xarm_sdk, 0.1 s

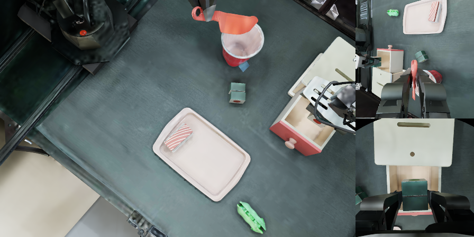R 128 -126 148, 20 -2 -98, -4 -100 1, 37. L 104 187 263, -26 -57 -78, -5 81 -58, 4. Camera -189 37 865, 16 11 -98, 61 -80 1
right.set_servo_cartesian([127.7, -125.9, 148.1, 179.5, -11.8, -2.2])
right.set_gripper_position(486)
left.set_servo_cartesian([103.7, 187.0, 263.5, -143.4, -14.2, 173.4])
left.set_gripper_position(56)

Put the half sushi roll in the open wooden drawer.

right.set_servo_cartesian([127.7, -126.2, 150.2, 179.7, -11.8, -2.4])
right.set_gripper_position(0)
left.set_servo_cartesian([117.8, 185.8, 271.4, -140.3, -24.9, 177.7])
left.set_gripper_position(0)
